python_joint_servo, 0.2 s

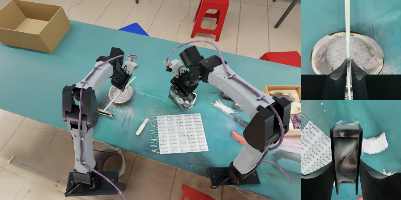R joints 27 107 96 -57 -8 -18, 357 -110 148, 26 30 -91, 73 -68 -2, 40. L joints -13 127 106 -53 8 24, 452 194 54, 24 -20 -95, -63 -78 1, 7. Camera -48 47 815, 49 0 -87, -3 -100 -2
right.servo_j([0.473, 1.860, 1.678, -0.998, -0.147, -0.310])
right.gripper.move(0.040)
left.servo_j([-0.234, 2.213, 1.851, -0.921, 0.145, 0.426])
left.gripper.move(0.007)

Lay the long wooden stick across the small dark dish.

right.servo_j([0.548, 2.136, 2.022, -1.108, -0.218, -0.527])
right.gripper.move(0.000)
left.servo_j([-0.236, 2.217, 1.851, -0.925, 0.148, 0.427])
left.gripper.move(0.000)
